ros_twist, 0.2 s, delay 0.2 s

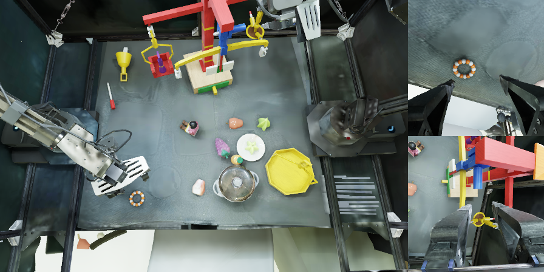R 136 -140 412, 29 56 -78, 83 26 50, 27. L -181 215 86, -7 -2 -100, 46 -89 -1, 63. Camera -257 -3 828, 29 0 -96, -2 -100 0

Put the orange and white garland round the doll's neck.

right_twist: {linear: {x: 0.000, y: 0.000, z: 0.000}, angular: {x: 0.00, y: 0.00, z: 0.00}}
right_gripper: {position: 0.028}
left_twist: {linear: {x: -0.015, y: 0.015, z: -0.016}, angular: {x: 0.01, y: -0.02, z: -0.02}}
left_gripper: {position: 0.063}
